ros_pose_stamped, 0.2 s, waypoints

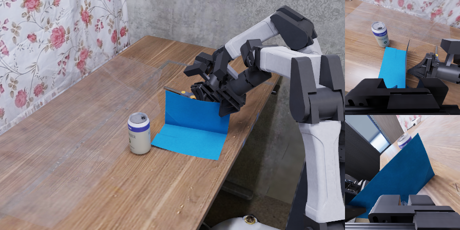R 407 -149 38, 15 89 -44, 76 -39 -53, 0. L 340 -117 110, 70 6 -71, 20 -97 12, 28. Camera 112 775 732, 33 -75 -57, -91 -41 0
right_pose: {position: {x: 0.4067, y: -0.1493, z: 0.0377}, orientation: {x: -0.785, y: -0.322, z: -0.279, w: 0.450}}
right_gripper: {position: 0.0000}
left_pose: {position: {x: 0.3404, y: -0.1167, z: 0.1105}, orientation: {x: 0.918, y: 0.117, z: 0.379, w: 0.016}}
left_gripper: {position: 0.0276}

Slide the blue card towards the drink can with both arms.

right_pose: {position: {x: 0.4117, y: -0.1465, z: 0.0410}, orientation: {x: -0.788, y: -0.316, z: -0.285, w: 0.444}}
left_pose: {position: {x: 0.3494, y: -0.1286, z: 0.1036}, orientation: {x: 0.919, y: 0.117, z: 0.373, w: 0.039}}
left_gripper: {position: 0.0000}
